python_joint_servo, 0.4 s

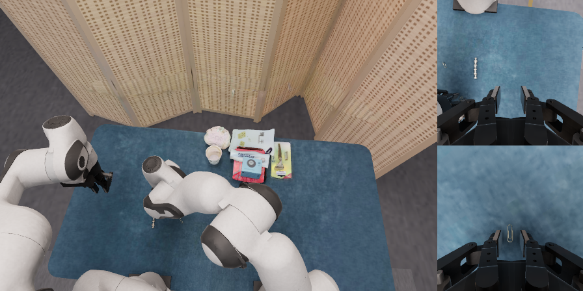R joints 39 37 11 -110 -10 146 43, 400 226 19, -1 1 -100, -53 -85 -1, 27. L joints -12 -23 32 -139 16 103 142, 329 413 273, -26 -3 -96, -8 100 -1, 29. Camera 71 -30 1185, 44 3 -90, 6 -100 0
right.servo_j([0.677, 0.643, 0.188, -1.924, -0.176, 2.552, 0.756])
right.gripper.move(0.027)
left.servo_j([-0.202, -0.410, 0.560, -2.428, 0.273, 1.799, 2.472])
left.gripper.move(0.029)

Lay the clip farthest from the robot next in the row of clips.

right.servo_j([0.694, 0.653, 0.173, -1.904, -0.181, 2.542, 0.775])
